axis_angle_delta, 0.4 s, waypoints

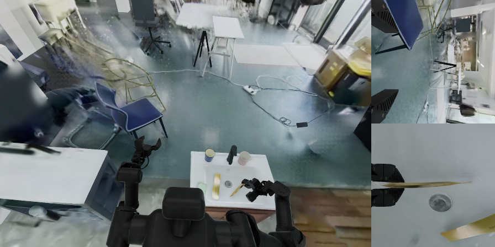R 404 -478 -82, 44 20 -88, 67 58 46, 11. L 591 235 218, 95 -15 -27, -15 -99 1, 108. Camera -101 -2 1152, 67 0 -75, 4 -100 3

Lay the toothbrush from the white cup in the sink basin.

right position: 0.0 0.0 -0.2; gripper: 5.6
